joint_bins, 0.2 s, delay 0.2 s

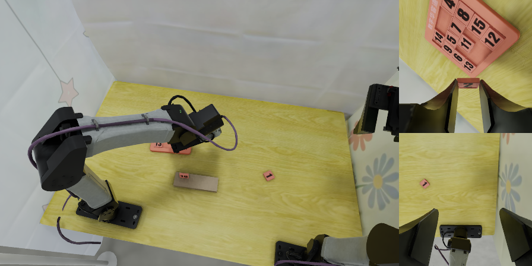R joints -10 86 110 -88 -6 -9, 276 -345 302, 46 2 -89, 1 -100 -2, 87. L joints -47 91 63 -50 -28 12, 256 162 94, 47 19 -86, -71 -51 -50, 28. Camera -86 -3 781, 48 11 -87, 23 -97 0

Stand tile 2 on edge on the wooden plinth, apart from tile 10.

128 128 128 128 128 128 255 109 131 130 126 112 85 51
